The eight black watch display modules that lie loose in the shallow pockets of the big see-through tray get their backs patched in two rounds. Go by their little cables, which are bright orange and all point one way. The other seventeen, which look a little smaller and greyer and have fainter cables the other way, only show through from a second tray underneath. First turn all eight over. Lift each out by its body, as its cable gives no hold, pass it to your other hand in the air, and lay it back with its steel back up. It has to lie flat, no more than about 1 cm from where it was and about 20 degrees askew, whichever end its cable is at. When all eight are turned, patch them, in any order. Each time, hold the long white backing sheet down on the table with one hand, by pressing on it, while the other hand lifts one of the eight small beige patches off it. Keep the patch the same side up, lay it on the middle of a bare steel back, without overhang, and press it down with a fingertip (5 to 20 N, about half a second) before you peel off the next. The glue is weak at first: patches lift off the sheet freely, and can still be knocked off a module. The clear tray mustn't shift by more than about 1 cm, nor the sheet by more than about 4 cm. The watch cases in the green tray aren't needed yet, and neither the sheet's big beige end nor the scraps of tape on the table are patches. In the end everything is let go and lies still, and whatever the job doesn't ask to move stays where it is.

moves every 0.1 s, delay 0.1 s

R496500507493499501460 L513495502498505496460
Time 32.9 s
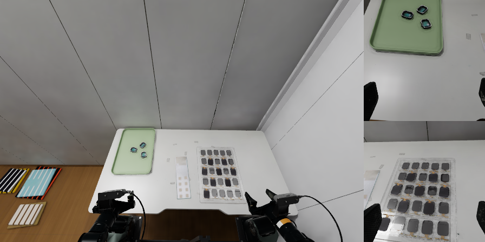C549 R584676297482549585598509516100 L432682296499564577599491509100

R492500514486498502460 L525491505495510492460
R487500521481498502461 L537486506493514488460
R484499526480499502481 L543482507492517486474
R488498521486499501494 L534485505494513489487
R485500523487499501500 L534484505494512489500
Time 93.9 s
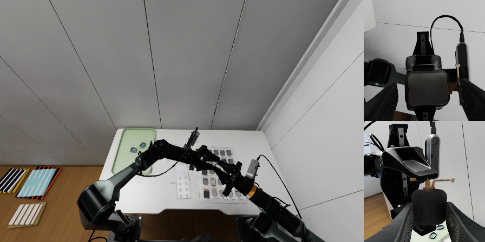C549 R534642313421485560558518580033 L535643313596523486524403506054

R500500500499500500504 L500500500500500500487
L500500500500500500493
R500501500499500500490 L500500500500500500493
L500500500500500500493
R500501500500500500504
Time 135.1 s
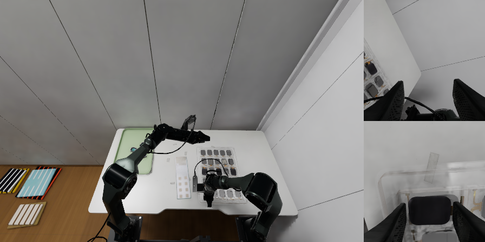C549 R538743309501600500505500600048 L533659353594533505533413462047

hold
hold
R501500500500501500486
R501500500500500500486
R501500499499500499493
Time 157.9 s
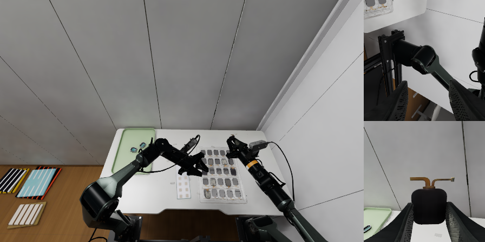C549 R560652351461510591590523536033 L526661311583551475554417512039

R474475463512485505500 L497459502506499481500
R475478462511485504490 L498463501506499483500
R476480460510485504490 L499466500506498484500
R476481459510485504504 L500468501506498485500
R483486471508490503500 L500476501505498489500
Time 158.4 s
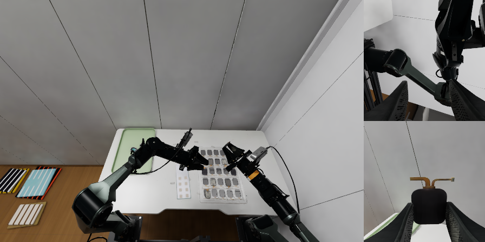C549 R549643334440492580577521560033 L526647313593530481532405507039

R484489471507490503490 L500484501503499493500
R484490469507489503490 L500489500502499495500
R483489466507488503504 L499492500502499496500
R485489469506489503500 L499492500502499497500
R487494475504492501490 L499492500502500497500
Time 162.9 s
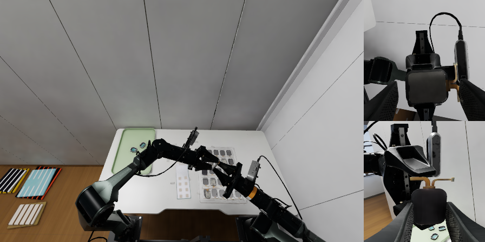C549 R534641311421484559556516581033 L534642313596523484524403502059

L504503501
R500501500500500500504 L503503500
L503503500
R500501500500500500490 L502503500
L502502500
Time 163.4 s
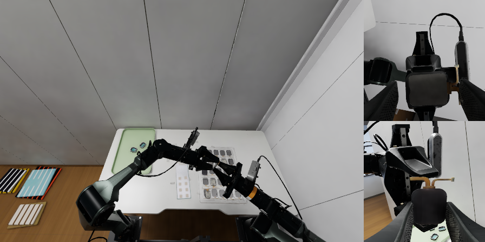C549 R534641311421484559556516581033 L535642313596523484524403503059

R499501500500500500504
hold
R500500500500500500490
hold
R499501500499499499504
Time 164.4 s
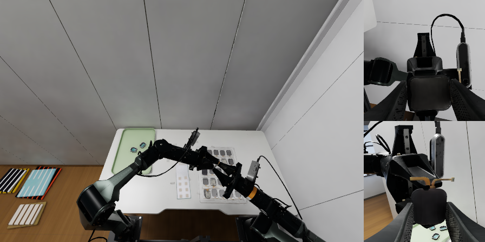C549 R534641311420484558556517581033 L535643313596524484524403503041

R500500500500500499490 L499499500500500500493
hold
R501500501499500500504
hold
R500500500500500500490
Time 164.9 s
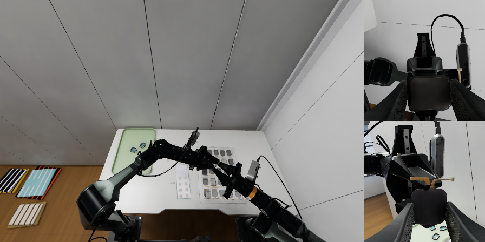C549 R534641311420484558556517581033 L535643313596524484524403504041

hold
R500500500501500500504
R500500500501500499514
R500500500501500500510
hold
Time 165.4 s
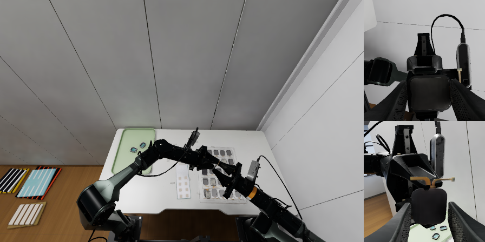C549 R534641311420484558556517581041 L535643313596524485524403504041

hold
hold
hold
R507502495
R513504491
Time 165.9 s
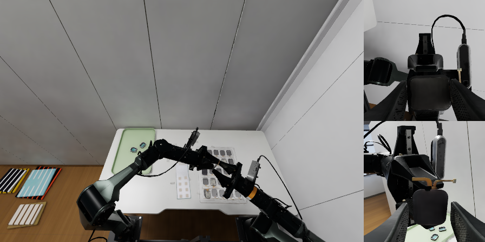C549 R534641311420483558556515581043 L535643313596524485524403504041

R522497500500504503500 L496501502502501501490
R527488510503508504500 L492501504504501502490
R528487520502512503500 L497507507508504504504
R527491526500513502500 L503513508511506505500
R525492528499514501500 L508517508512508506490
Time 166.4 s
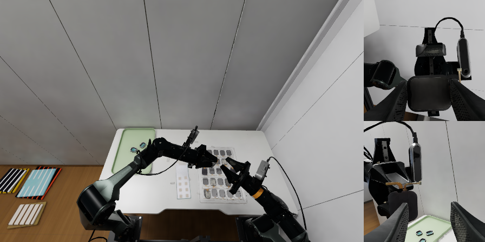C549 R544640316428481567565517574043 L534643315595526485526403499041

R525495530497514500500 L511523509513508507490
R526499532496515499500 L512525509513509508504
R528501533495516500500 L512525509513509508500
R530504534495517499500 L513526507513509508490
R533504534494517499500 L514528506513510507490
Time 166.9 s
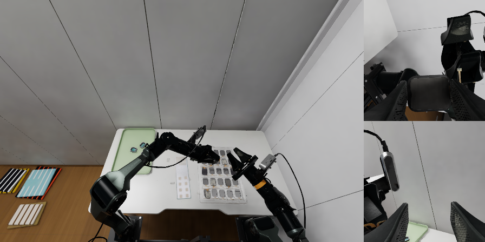C549 R554639328443484580578520560043 L538650321591537483534408479041

R532504532494517498500 L513527506513510507504
R533506531493517498500 L514528507513510507500
R534509531493517498500 L514529507513510508500
R534510528493516498500 L513529506513510507490
R534512527492516498500 L513531507513511508490
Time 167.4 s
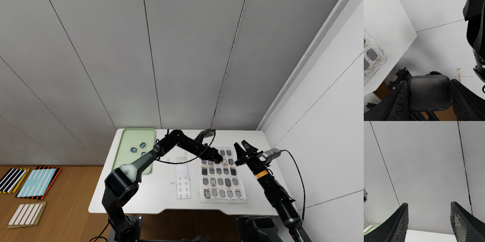C549 R567643341462493592589523539043 L544660327586548481538417459041

R535513526491516498500 L513532507513511508504
R533513523491515497500 L512530506512510507500
R534516522490515497500 L512532506513510507490
R535518521489515497500 L513533507514511507490
R532518518490513498500 L512531506512510507504
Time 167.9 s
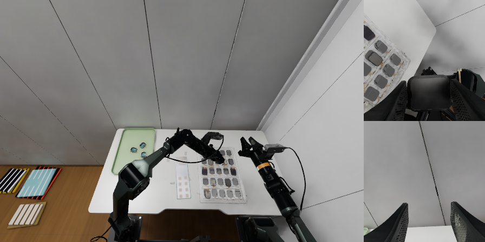C549 R579649351481506598596524517043 L549672331578559481539430440041

R532521516489513498500 L512533507512511508500
R532524515487513497500 L512536507513511508490
R529520512488512497500 L510533506512511507490
R529523511487511497500 L510535505513511507504
R529527510486511497500 L511537507514512508500
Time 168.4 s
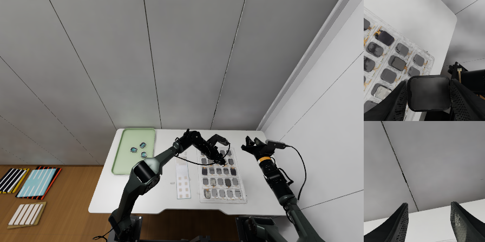C549 R592660358498524597598522497043 L554684336570569483535445424041

R525524508487510498500 L510532506512510507500
R524527505485510498500 L511535506512511507490
R524530504484510498500 L511539507513512507490
R520525502486508498500 L509533505511510506504
R519527500485507499500 L509536504512511507500
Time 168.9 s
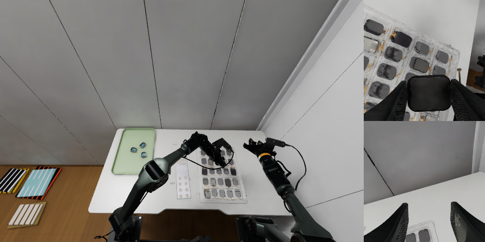C549 R601672361511543589597517480043 L558698340562577486528462412041

R519530498483507499500 L510538506514511507500
R515526498485505499500 L509532505512510506490
R512528495484505500500 L509535506512510506490
R511530494483504500500 L510538507513511507504
R509526494485503500500 L508534506512510506500
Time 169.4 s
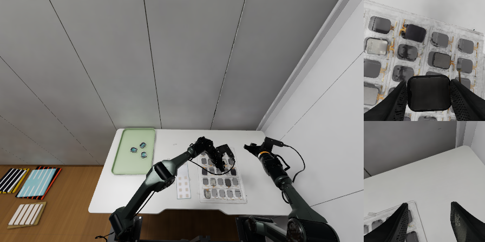C549 R607685361517562577595511470043 L561711343554584491517479404041

R507526492484502500500 L508537504512510506500
R505525492484502501500 L507537504512510505490
R504523492485502501500 L508534504511510505504
R503516493489501501500 L506525502508507504500
R501512493491500501500 L504521500505505503490
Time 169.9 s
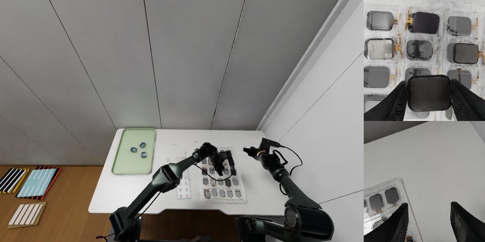C549 R609696358518577562594506466043 L564726346546589497505494400041

R500509494493500501500 L502518499504503501490
R500509495493500501500 L503517500503503501504
R500507495494500501500 L502517499503502501500
R500505496495500501500 L501515497502502501500
R500504496495500500500 L501514497
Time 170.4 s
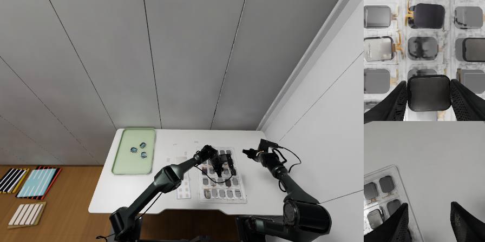C549 R609701356516582554594504466043 L564732347545589499502498400041

R500504496496500500500 L501513497501502501490
R500504496496500500500 L501514496
R500504497496500500500 L500514496501502502504
R500502497497500501500 L501511496
L501508496
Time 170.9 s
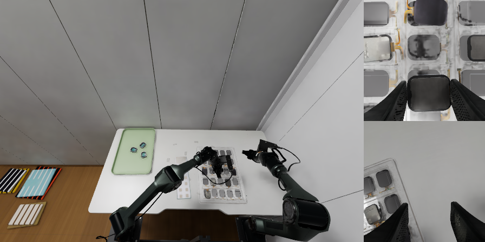C549 R609703355516585551594503466043 L564735347545589500501500400041

R500499499 L500507496500501501490
L500505496
R500498499 L500505496500501501504
R500498499 L500505496
L500504497500501501490
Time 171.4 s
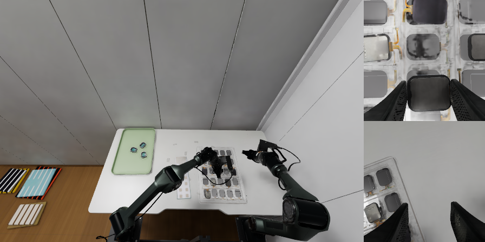C549 R609703355515586550594503466043 L564736347545589500500500400041

L500504497
L499503499500501501504
L499502500
L500501500500500500490
hold
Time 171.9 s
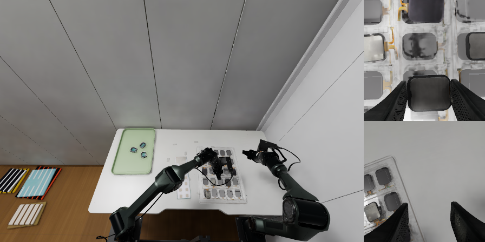C549 R609703355515586549594503466043 L564737346544590500499500400041

L500499501500500500504
hold
L500504501500500500490
L501507501
L501509501501500500504
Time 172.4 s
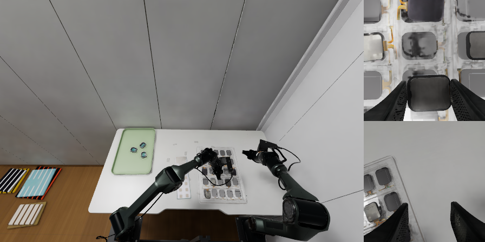C549 R609703355515586549594503466043 L564738346544590499499500400041

L501508502
L502507502501500499490
L501509500
L500510500500500500504
L500509499
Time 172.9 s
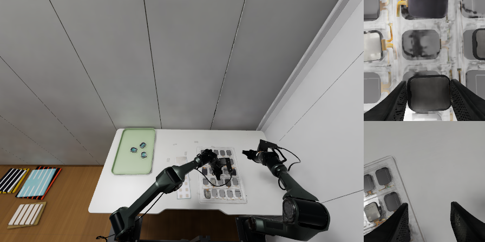C549 R609703355515586549594503466043 L565741346544590500499501400041

L500506499499500500490
L500503499
L501501499499500500504
hold
L501500499499500499490
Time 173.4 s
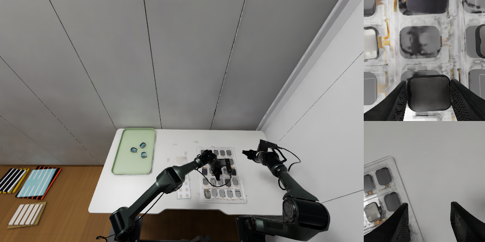C549 R609703355515586549594503466043 L564743346543590500499501400041

hold
L500500499499500500504
hold
L499500500500499500490
L499500500500500500514
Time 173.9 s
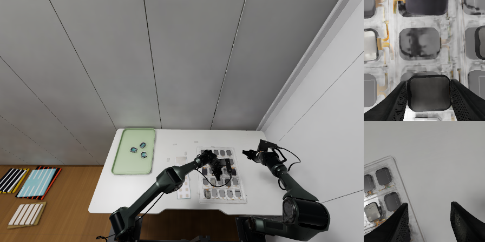C549 R609703355515586549594503466043 L565743346544590500498501400041

L499501500500500500507
hold
hold
hold
hold
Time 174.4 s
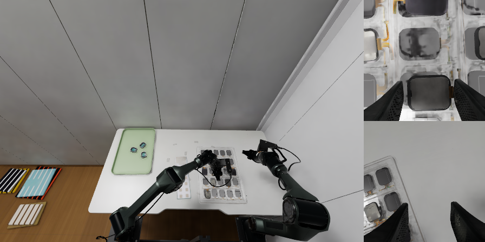C549 R609703355515586549594503466043 L565743346544590500499501400048

hold
L500494500
L500488500
R493508501494498500500 L492477502499499500500
R485516502488495501500 L486466506498498499500
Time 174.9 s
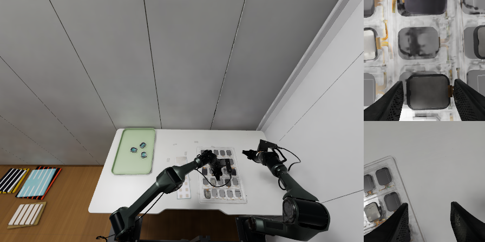C549 R609703355515586549594503466043 L564742345544590499498500400048

R479523501485494502500 L480459511497494497500
R476527499483493503500 L476459514495491496500
R478525497485493503500 L476464515494490495500
R476525496484492503500 L476466516492487494500
R473527495483491503500 L476466516491485493500
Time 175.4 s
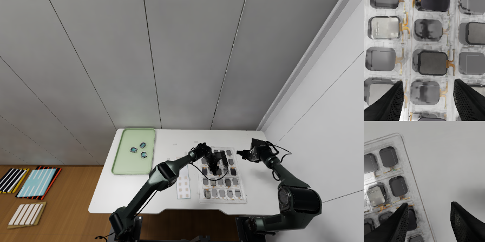C549 R601710356509594533596500473043 L556729349546589498508493401048

R478523495486493502500 L482472512493487494500
R476526492485493502500 L482472513492485493500
R473530490483492503500 L481471516491483492500
R478525491486493502500 L487477513493487493500
R478527487487493502500 L488476514493486492500
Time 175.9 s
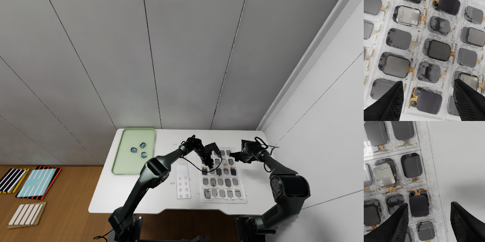C549 R593718354504599517598499483043 L547720353552585496524481405048

R478530485487493502500 L487475516492485492500
R481528486488494502500 L489478513493486493500
R485529484491496502500 L489476515493485492500
R490528483494497501500 L488476516492484492500
R494524484496498501500 L491479514494486493500
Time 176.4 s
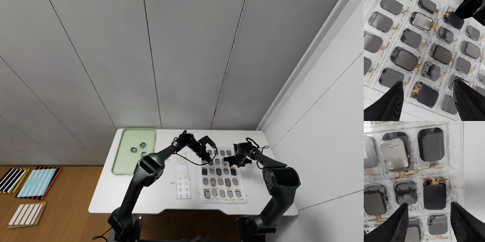C549 R585729349501600501600499491043 L541712358560580498541467415048

R496520487 L492479514494486493500
R497516490 L494480514494487493500
R497514492 L495481513494487493500
R497512493 L497484511495490494500
R498510494 L501486509497492495500
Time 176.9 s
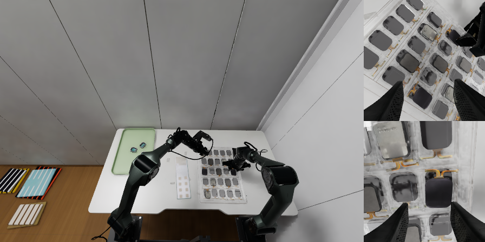C549 R584734345500600500600500493043 L538707362566575502552456426048

R498509494 L504488508498493496500
R498508494 L506488508498494496500
R498508494 L507487509498494496500
R498508494 L508486510498493495500
R498508494 L508488509498494496500
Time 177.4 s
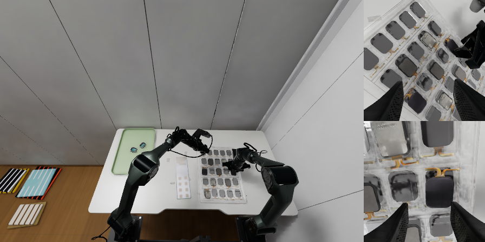C549 R584735345500600500600500493043 L538704364569573504556451433048

R498508495 L506492507499496497500
R498507495 L505494506500498498500
R498507496 L504495504
R498507495 L503495504
R498506495 L503495504
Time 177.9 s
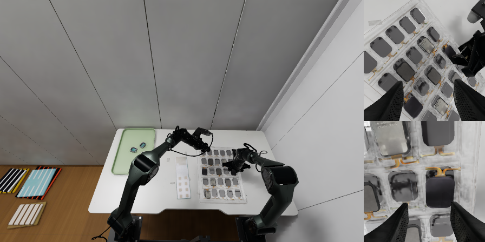C549 R584736344500600500600500493043 L539703365570572505557449436048

R499505496 L503495504
R499503498 L502496502
L501498501
hold
hold
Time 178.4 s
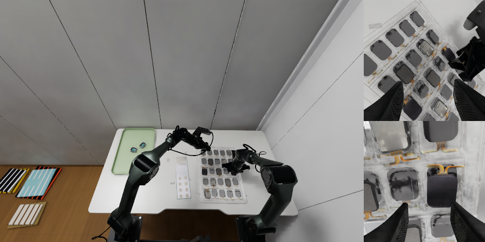C549 R583737343500600499600500493043 L540702366570571506557449436048

hold
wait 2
R503504500
R506508500
R507510501
R507509501
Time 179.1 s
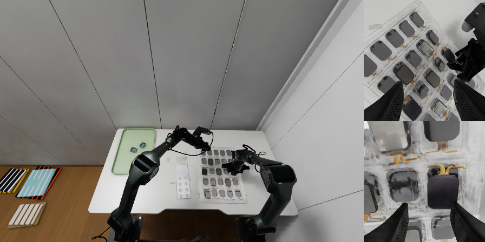C549 R583739343500600498600500493043 L540702366570571506557449436048

R508507501
R508506500
R508505500
R506505500
R505505501
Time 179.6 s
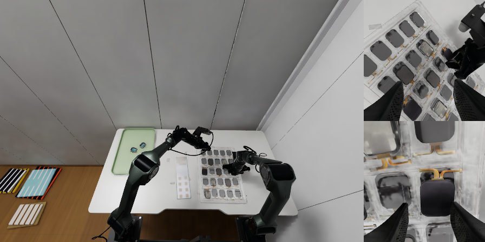C549 R585742343500600498600500493043 L540702366570571506557449436048

R504503501
R504502500
R504502500
R503502500
R503502500
R503502500
R503502500
R502502500
